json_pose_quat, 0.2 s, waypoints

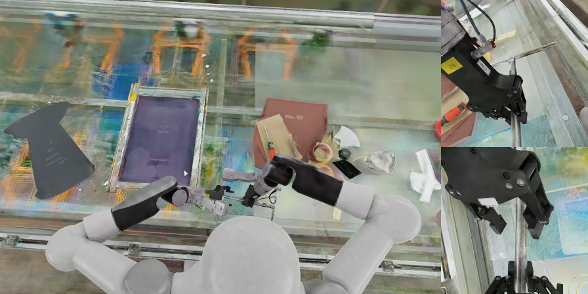R 330 -39 139, -11 33 -94, 97 -18 -17, 14. L 334 24 148, 17 -75 -64, -89 16 -43, 44. Camera 23 53 1254, 43 1 -90, 6 -100 1
{"right": {"position": [0.330, -0.039, 0.139], "rotation": [0.165, -0.764, -0.620, -0.062], "gripper": 0.014}, "left": {"position": [0.334, 0.024, 0.148], "rotation": [0.156, 0.515, -0.745, 0.393], "gripper": 0.044}}

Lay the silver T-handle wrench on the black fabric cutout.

{"right": {"rotation": [0.165, -0.764, -0.621, -0.063], "gripper": 0.000}, "left": {"position": [0.335, 0.020, 0.143], "rotation": [0.156, 0.516, -0.745, 0.392], "gripper": 0.043}}
